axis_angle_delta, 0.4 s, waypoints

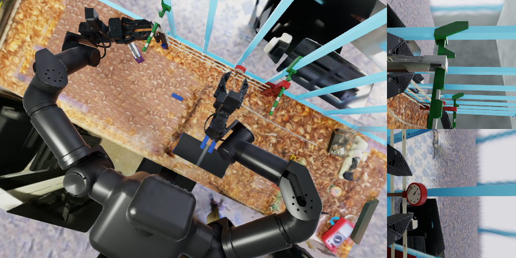R 550 -19 236, 90 8 -42, 8 -100 -1, 60. L 539 378 227, 56 -83 0, -83 -56 0, 22. Camera 295 32 996, -1 -1 -100, 52 -86 0

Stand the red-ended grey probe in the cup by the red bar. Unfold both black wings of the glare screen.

right position: -0.7 -0.7 0.0; rotation: -0.93 0.28 0.24 2.1
left position: -0.7 1.0 0.0; gripper: 2.4
